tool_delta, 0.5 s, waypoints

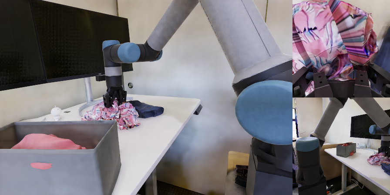R -151 227 775, 0 100 0, 65 0 76, 0. Camera 284, -1 23 97, 100 5 0

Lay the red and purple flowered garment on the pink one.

R500500477500500500499
